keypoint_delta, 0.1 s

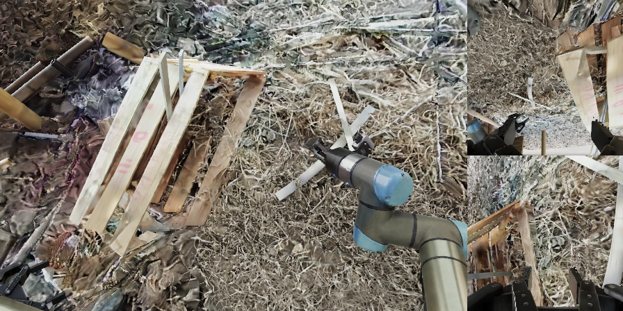R 13 884 390, -49 62 61, 50 77 -39, 46. L -578 654 38, 59 62 52, -67 0 75, 88. Camera 1124, -23 89 40, 97 25 0

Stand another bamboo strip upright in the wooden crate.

R554547475500495505527494525 L500500500500500500500500500
